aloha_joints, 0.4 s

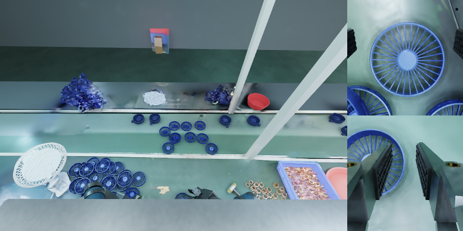R joints 86 -84 -115 -88 16 53 -24, 274 -73 46, 36 36 -86, 70 -72 0, 25. L joints -78 -65 149 -110 -19 69 52, 166 178 32, -12 -33 -94, -94 35 0, 92. Torso joints 206. Base. Camera 52 1 947, 66 1 -75, 0 -100 -1
[-1.369, -1.127, 2.605, -1.915, -0.329, 1.202, 0.914, 0.98, 1.497, -1.467, -2.009, -1.532, 0.279, 0.929, -0.423, 0.27, 0.206, 0.000, 0.000, 0.000]

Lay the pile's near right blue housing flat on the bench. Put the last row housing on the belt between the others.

[-1.350, -1.137, 2.555, -1.838, -0.359, 1.133, 0.992, 1.00, 1.504, -1.466, -2.018, -1.477, 0.290, 0.881, -0.431, 0.28, 0.206, 0.000, 0.000, 0.000]
